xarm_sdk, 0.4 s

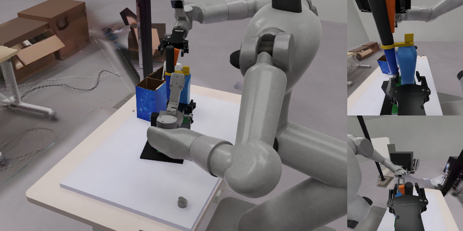R 344 41 419, -24 96 -10, 97 25 1, 62. L 299 59 241, 23 -96 -17, -97 -23 0, 59. Camera -165 1132 935, 35 -76 -54, -91 -42 0
right.set_servo_cartesian([344.0, 40.5, 419.4, 176.7, -84.1, 107.4])
right.set_gripper_position(752)
left.set_servo_cartesian([298.8, 58.6, 241.0, 179.9, -80.1, -76.3])
left.set_gripper_position(710)

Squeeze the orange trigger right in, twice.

right.set_servo_cartesian([343.2, 40.7, 417.3, 179.7, -84.0, 103.9])
right.set_gripper_position(529)
left.set_servo_cartesian([298.8, 58.3, 240.6, 179.4, -80.0, -75.8])
left.set_gripper_position(720)
